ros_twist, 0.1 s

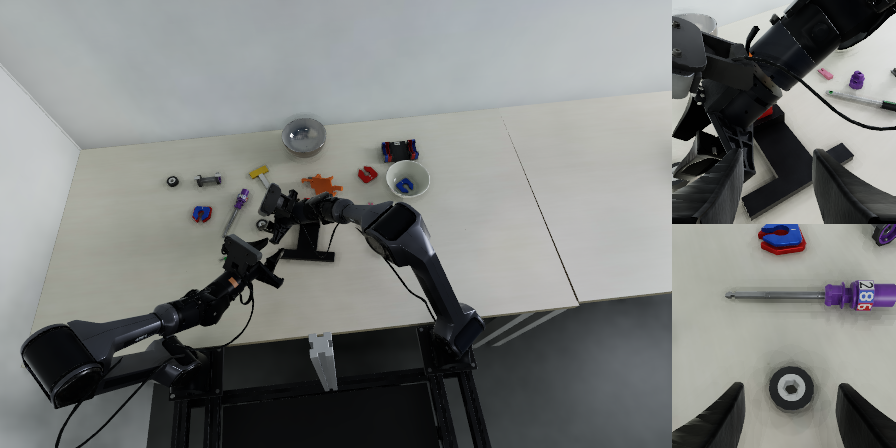R 382 125 56, 27 72 -64, 94 -35 0, 52. L 240 99 165, 71 -55 -44, -63 -77 -5, 41. Camera -156 -33 998, 47 -3 -88, -9 -100 -1

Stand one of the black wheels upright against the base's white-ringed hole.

right_twist: {linear: {x: 0.000, y: 0.000, z: 0.000}, angular: {x: 0.00, y: 0.00, z: 0.00}}
right_gripper: {position: 0.053}
left_twist: {linear: {x: 0.000, y: 0.000, z: 0.000}, angular: {x: 0.00, y: 0.00, z: 0.00}}
left_gripper: {position: 0.041}
